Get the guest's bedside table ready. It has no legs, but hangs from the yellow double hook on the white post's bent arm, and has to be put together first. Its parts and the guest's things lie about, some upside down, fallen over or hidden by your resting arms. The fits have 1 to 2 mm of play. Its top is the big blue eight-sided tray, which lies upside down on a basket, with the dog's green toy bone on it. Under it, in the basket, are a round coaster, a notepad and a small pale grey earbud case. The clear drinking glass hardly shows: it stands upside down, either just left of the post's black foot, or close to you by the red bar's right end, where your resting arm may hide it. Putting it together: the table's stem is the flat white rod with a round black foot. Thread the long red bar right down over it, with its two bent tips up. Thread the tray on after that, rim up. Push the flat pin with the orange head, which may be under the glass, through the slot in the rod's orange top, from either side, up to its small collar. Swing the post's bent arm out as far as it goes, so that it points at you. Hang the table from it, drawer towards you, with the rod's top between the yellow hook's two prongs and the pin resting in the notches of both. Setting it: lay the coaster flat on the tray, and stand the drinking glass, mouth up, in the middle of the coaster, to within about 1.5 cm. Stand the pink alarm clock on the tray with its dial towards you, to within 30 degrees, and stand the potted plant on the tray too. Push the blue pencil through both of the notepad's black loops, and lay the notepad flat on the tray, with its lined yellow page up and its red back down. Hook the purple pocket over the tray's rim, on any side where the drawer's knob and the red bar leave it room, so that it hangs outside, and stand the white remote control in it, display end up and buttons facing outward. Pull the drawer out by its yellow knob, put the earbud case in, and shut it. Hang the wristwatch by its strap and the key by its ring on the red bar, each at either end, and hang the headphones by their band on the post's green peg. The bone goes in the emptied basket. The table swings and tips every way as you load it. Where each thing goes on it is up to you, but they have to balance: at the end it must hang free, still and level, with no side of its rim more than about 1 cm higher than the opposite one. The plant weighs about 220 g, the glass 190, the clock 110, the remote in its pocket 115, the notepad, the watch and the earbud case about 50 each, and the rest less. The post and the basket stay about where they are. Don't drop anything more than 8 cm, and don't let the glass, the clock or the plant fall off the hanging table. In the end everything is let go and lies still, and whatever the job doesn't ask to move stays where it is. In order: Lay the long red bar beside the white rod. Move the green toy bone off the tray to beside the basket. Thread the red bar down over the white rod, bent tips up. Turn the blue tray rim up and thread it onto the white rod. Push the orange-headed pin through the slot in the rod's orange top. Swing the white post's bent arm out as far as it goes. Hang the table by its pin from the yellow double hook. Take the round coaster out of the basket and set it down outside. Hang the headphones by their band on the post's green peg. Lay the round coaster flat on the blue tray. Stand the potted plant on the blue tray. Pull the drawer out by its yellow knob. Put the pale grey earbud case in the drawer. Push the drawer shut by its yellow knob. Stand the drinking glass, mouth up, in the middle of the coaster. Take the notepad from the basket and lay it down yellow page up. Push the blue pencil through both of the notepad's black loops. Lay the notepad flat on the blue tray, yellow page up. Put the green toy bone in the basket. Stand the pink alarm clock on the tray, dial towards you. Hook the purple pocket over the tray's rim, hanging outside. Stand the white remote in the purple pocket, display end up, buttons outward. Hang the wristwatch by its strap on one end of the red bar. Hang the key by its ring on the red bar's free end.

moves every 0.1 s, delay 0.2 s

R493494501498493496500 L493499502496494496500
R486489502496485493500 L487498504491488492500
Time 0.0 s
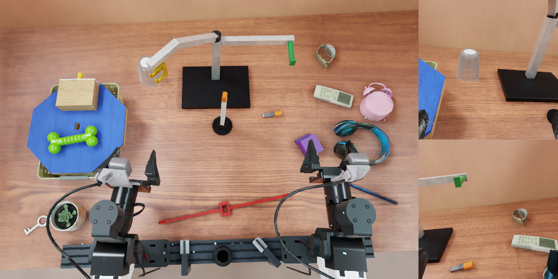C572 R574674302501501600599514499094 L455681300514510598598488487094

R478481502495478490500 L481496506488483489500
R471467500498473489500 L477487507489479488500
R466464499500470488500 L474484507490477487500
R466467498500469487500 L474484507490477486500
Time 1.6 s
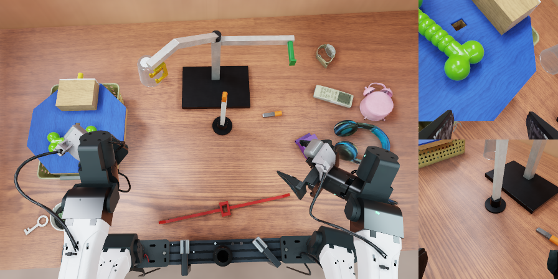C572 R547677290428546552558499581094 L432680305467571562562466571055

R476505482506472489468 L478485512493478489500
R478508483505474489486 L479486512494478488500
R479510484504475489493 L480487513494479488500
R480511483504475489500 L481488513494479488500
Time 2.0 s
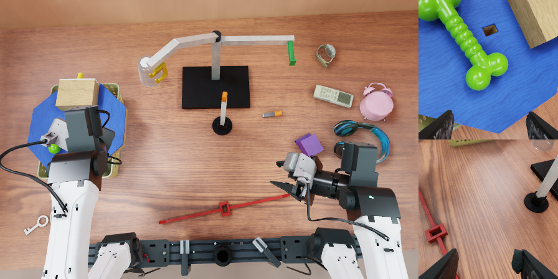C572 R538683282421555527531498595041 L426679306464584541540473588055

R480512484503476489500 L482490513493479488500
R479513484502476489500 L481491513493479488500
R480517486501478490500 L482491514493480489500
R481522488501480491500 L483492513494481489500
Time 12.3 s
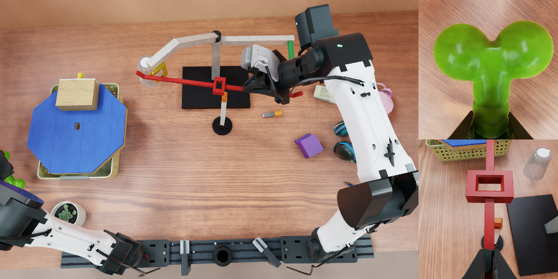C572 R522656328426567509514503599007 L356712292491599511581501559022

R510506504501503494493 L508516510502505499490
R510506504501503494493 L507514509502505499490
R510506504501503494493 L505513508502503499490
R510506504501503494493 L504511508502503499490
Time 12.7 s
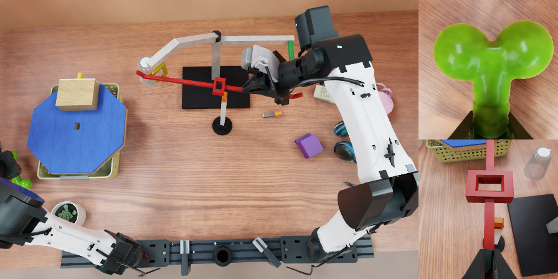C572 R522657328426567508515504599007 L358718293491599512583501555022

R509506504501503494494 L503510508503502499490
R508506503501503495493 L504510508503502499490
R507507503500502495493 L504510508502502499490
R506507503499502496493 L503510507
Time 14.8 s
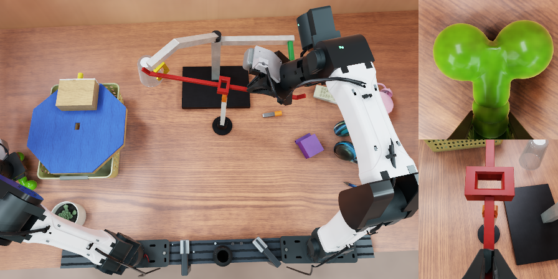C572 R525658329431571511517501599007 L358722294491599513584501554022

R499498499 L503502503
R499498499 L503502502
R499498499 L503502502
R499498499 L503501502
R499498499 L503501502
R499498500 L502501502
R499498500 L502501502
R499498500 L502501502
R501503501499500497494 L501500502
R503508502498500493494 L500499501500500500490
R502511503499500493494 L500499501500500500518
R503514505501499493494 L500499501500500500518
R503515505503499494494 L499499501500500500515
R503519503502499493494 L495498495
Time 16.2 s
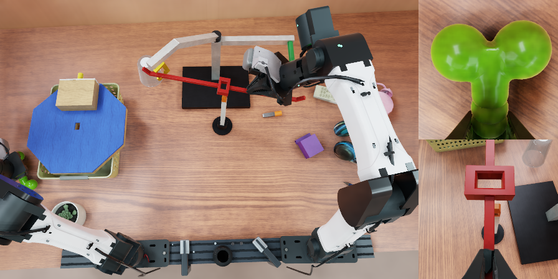C572 R525659328431572509518505598007 L360723296492599514585499552038

R503521503502499493494 L496487493
R503520502502500493494 L498477492
R503515502503500493494 L497466492500498501500
R504510502503500493494 L495458492501498503500
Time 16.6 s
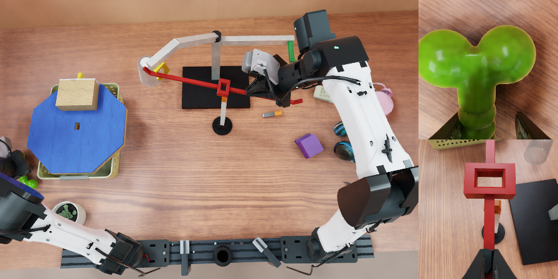C572 R524664329431572508517505598007 L360723296494599514585498552039

R504505502504500494494 L488452494502498507500
R503505502504500494494 L483450496502498510500
R503504502504500494494 L481451495502498510500
R503503502504500494494 L481455494502497510500
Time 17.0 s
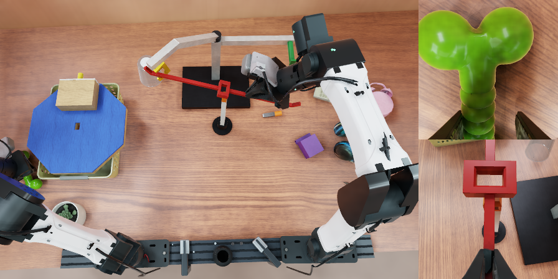C572 R524665329431572508517506598007 L364719295500599513586493551039

R503502501503500495494 L482459493501497510500
R503501501503500496494 L482460493501497510500
R502500500502500497494 L482460493501497510500
L482460492501497510500
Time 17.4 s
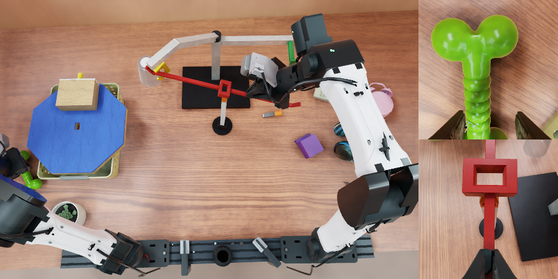C572 R525666329434574509518503598007 L364714295500599513586493551039

L483460492501497510500
R499498499 L483463492501497510500
R498497499 L483466493501497510500
R498497499 L483468492501497510500
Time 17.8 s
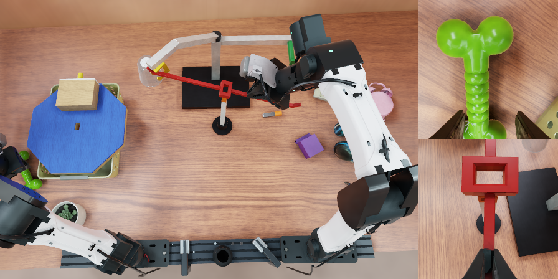C572 R526667329436576510518502598007 L364711295500599514586493551039

R498497499 L483469492500497510500
R498497499 L483469492500497510500
R498497499 L483469492500497510500
R498497499 L484473492500497509500
R498497499 L489484492499498506500
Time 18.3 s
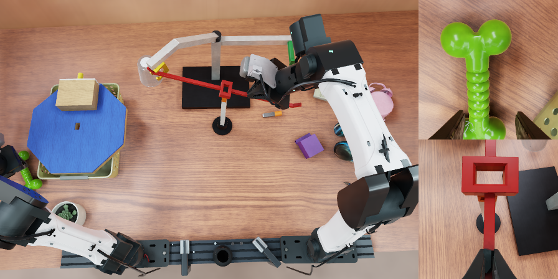C572 R526667329437577510518501598007 L363707296497599516586494551039

R498497499 L494496492498498502500
R498497499 L499502495
R498497499 L500503498
R498497499 L500502500
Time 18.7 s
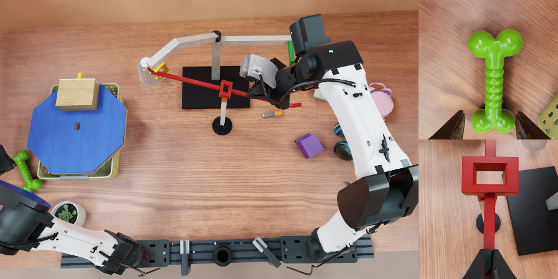C572 R526667329437577510518501598007 L360703294492598515585499553039

R499498500 L501502500
R499498500 L500502501
R499498500 L500502501
R499498500 L500502501
R499498500 L501502500
R499498500 L500502500
R499498500 L500503500
R499498500 L500502500
R499498500 L501503500
R499498500 L500503500
R499498500 L501503500
R498498500 L501503499
R498498500 L501503499
R499498500 L501502500
R498493500500499497494 L501502499
R498488500499499493494
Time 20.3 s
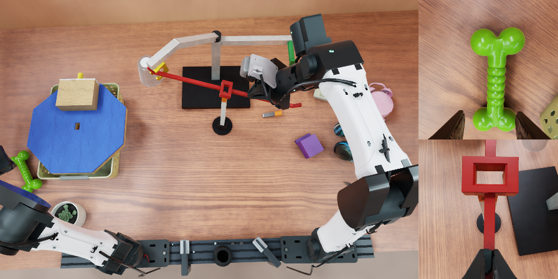C572 R526667329436576510518502598007 L360703294491599515585500553039

R497483503501499490494
R497485507502499488494
R495486505502499488494
R494487505501499487494
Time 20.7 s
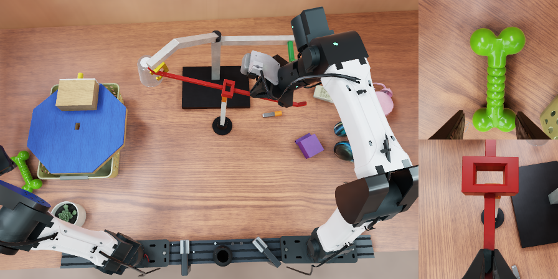C572 R527661328442581508518504598007 L360703294492599515585499553039

R496498505501500490494
R497509507502500492494
R499517506501501494494
R499520504500500495494
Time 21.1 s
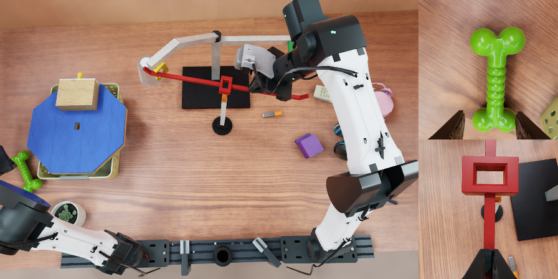C572 R526657328448585508518502598007 L360703294492599515585499553039

R499521500499500496494
R499520499499500496494
R500519499499500495494
R501519499498500494494
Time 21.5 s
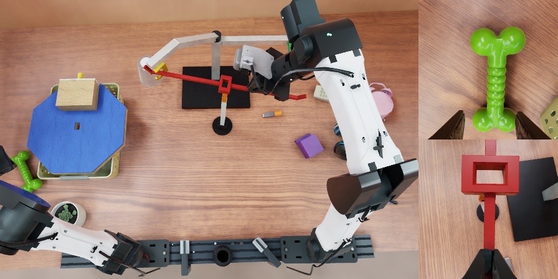C572 R525660329447584509518501598007 L360703294492599515585499553039

R501521499498500494494
R502521499499500494494
R502519498499500494494
R502514498499500493494
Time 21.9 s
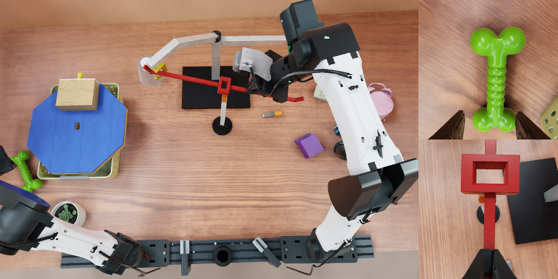C572 R525662330446584508518501598007 L360703294492599515585499553039

R503511498500500493494
R502511499500500493494
R502511499500500494494
R502511498500500494494
R502510498500500494494
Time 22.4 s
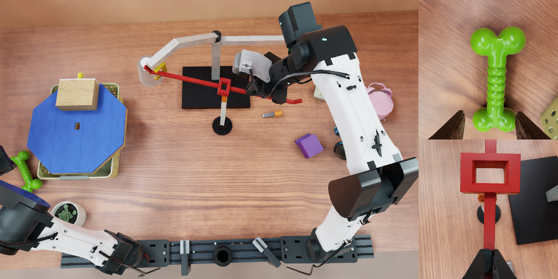C572 R525664329446584508518502598007 L360703294492599515585499553039

R502508499500500494494
R501505500500500496494
R501504500
R501503500
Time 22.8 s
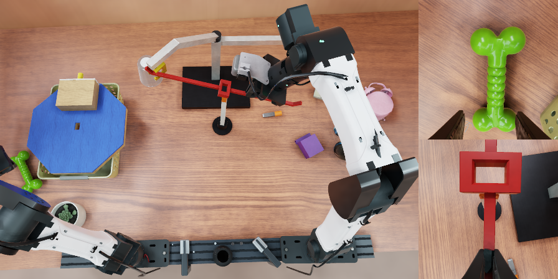C572 R525665329450586508518501598007 L360703294492599515585499553039

R500502500
hold
hold
R499499500
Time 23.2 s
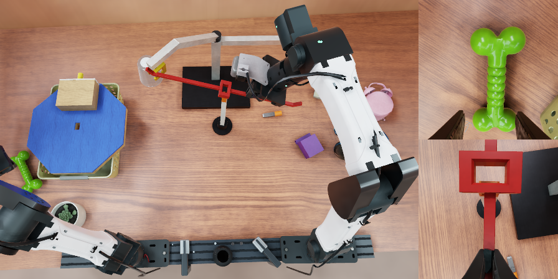C572 R525666329451587508518501598007 L360703294492599515585499553039

R498497499
R498495498
R496493498
R496491498
R495489498
R494487498
R493487497
R492487496
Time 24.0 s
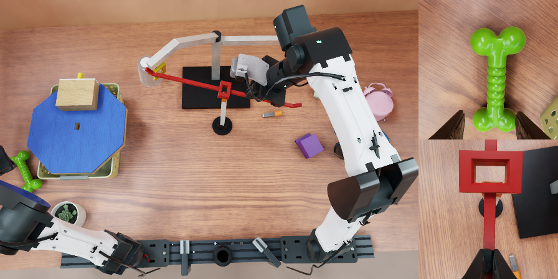C572 R525665328452588508519502598007 L360703294492599515585499553039

R491486495502498502494
R490486493502498502494
R489485492502498503494
R490485492503498504494
